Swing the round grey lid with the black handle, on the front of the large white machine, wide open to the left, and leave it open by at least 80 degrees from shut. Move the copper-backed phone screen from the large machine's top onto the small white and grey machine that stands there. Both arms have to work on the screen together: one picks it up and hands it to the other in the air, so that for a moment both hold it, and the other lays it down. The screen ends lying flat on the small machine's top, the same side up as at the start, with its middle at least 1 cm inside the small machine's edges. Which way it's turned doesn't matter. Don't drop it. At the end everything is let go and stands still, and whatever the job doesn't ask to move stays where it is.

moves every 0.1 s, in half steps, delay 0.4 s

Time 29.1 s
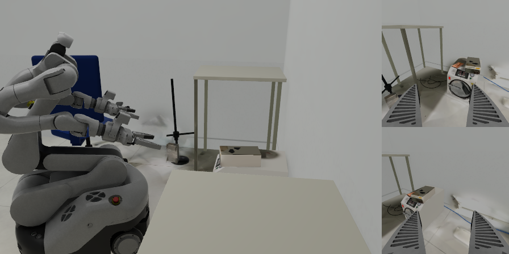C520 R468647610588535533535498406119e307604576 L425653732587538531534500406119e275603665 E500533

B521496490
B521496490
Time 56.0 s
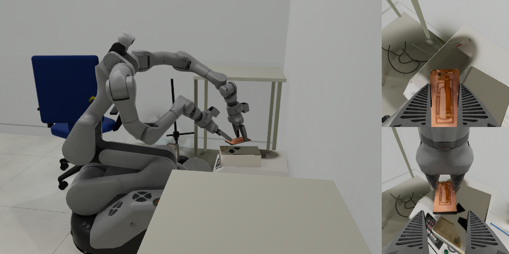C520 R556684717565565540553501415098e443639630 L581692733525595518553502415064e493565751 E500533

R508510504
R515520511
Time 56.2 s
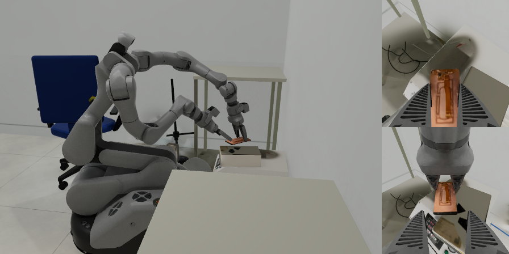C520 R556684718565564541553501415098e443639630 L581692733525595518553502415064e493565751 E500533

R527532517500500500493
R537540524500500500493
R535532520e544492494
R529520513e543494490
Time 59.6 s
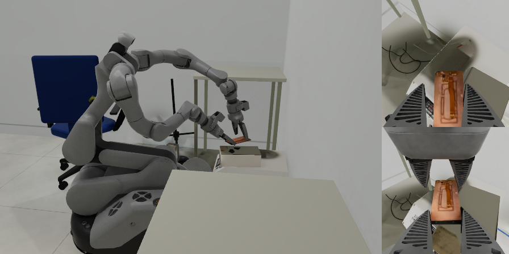C520 R564693721565565538550501414072e452637630 L582688735525595517550502414091e492561751 E500533

R486518459500514506490 L519470563502536500500
R493522476500508504490 L514478549502526500500
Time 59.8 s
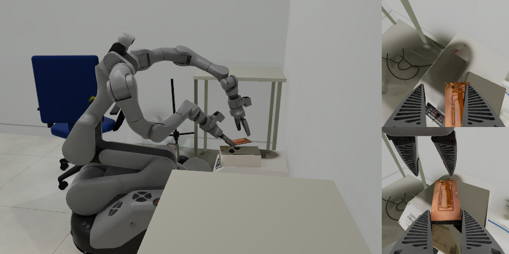C520 R564693714567567532543500410072e450637630 L585683738528595513541501409094e492557751 E500533

R499524486 L508486532500516502500
R502520490 L503494514500508500500
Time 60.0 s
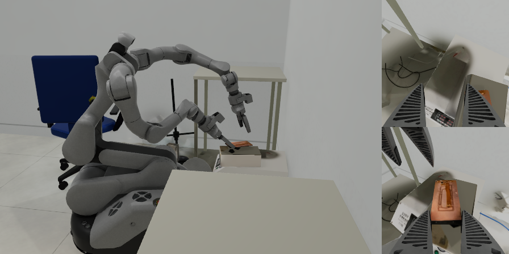C520 R562693708568569526536500407072e447638631 L588679744530595510529501404096e491555751 E500533

R502514490 L500498508
R502508492 L500500504e502496496
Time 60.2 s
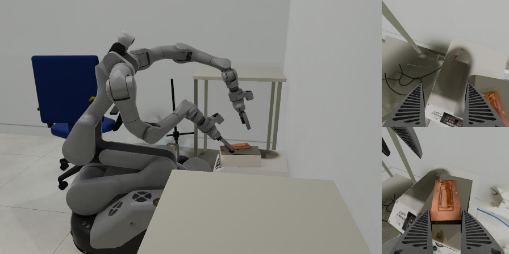C520 R561694705567570524532501405072e445638631 L590677750531595507517501401098e491554751 E500533

R502506492 L502500508e504496492
R502504492 L506496498
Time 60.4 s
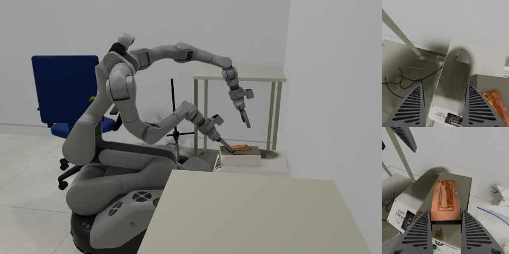C520 R561696705567571523532501405072e444638631 L591675752531595505512501401098e492553750 E500533

R502504492 L504498498
R502504494
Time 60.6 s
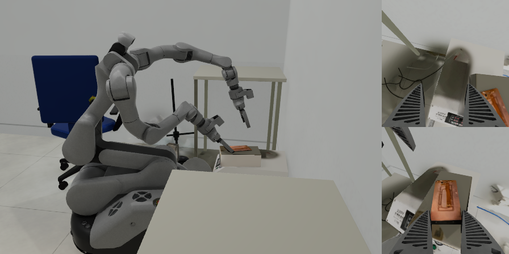C520 R561697704567571523531501405072e444638631 L590676752531595505511501401098e492553750 E500533

R502502496
R500502496
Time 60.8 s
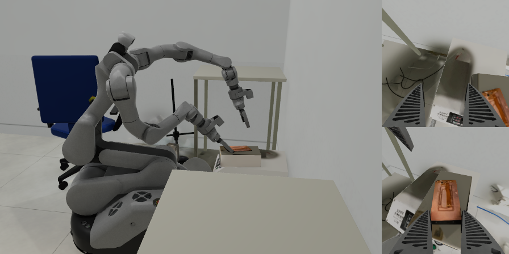C520 R561697704567571523531501405072e444638631 L590676753531595505512502401098e492552750 E500533

hold
hold
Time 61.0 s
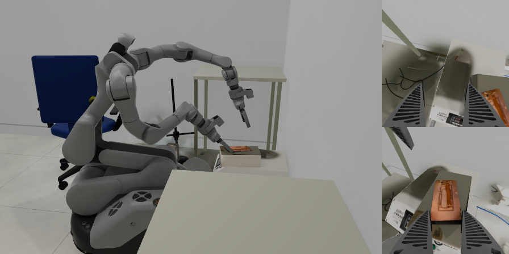C520 R561697704567571523531501405072e444638630 L591675753531595505512501401098e492552750 E500533

hold
hold
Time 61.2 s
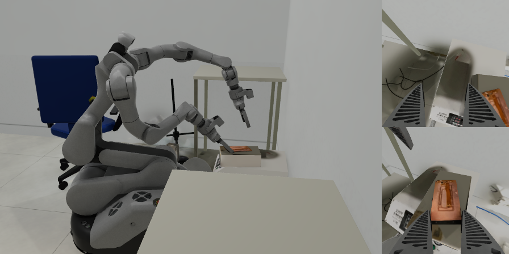C520 R561697704567571523531501405072e444638630 L591675753531595505512502401098e492552750 E500533

hold
R500500500500500500519
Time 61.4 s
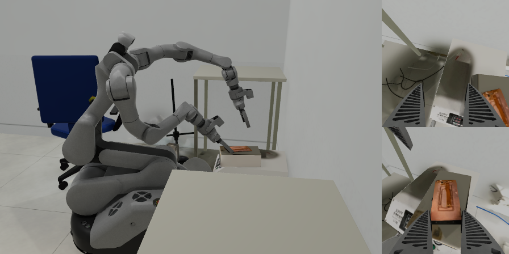C520 R561698704567571522531501405072e444638630 L591675753531595505512502401098e492552750 E500533

R500500500500500500519
R500500500500500500515
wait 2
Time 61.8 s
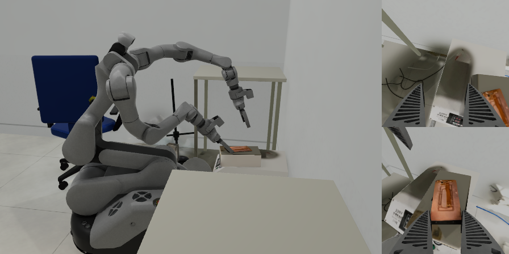C520 R561698704567571522531501405074e444638630 L591675753531595505512501401098e492552749 E500533

hold
hold
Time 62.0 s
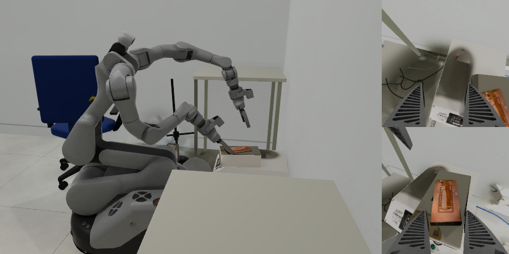C520 R561698703567571522531501405088e444638630 L591675753531595505512501401098e492552749 E500533

R500494500
R498490500
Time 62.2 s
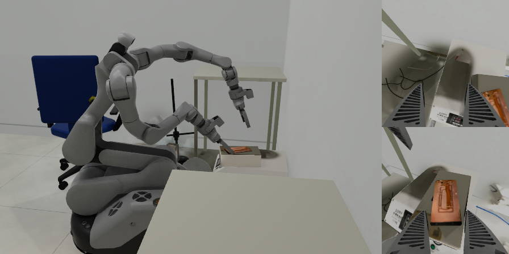C520 R561698703567571522531501405089e444638630 L591675753531595505512501401098e492552749 E500533

R492474498500500498505
R486460497500500496505
R472438497505500486508
R460422498507498478506
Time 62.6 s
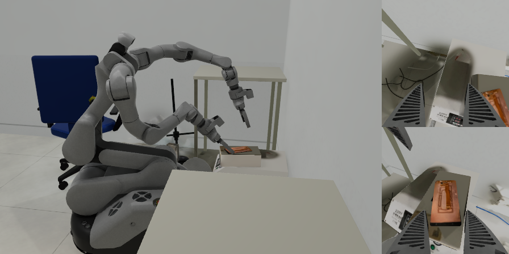C520 R561697703567571522531501405089e444638630 L591675753531595505512501401098e492552749 E500533

R462440492505500480505
R472460493505500484500e445510483
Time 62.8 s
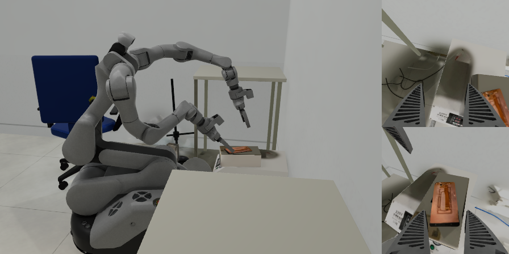C520 R561694702568570522530500405092e443638630 L591675753531595505512501401098e492552749 E500533

R484482497502500492500e462502496
R486498507
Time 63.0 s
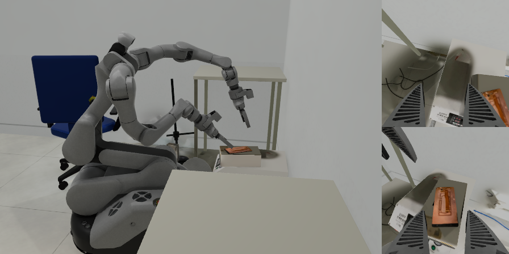C520 R559686702572565523530500405096e439640628 L591675753531595505512501401098e492552749 E500533

R494498508
R494498508
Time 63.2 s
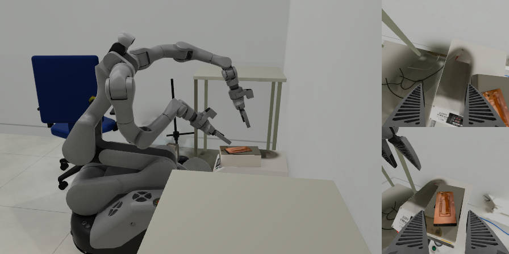C520 R556680701577559524530500405098e434642625 L591675753531595505512501401098e492552749 E500533

R496498508
R496498508
